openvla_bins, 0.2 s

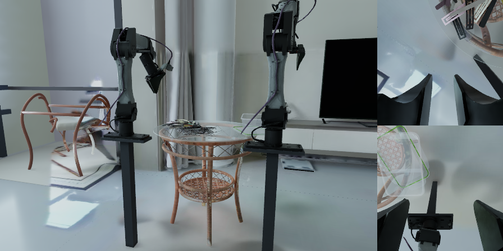R 435 -261 1124, 16 79 60, 95 3 -30, 87. L -182 -193 1384, 43 82 37, 40 20 -90, 28. Camera 252, 0 -98 -18

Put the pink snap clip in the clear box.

128 128 128 128 128 128 255 135 140 134 130 154 133 82
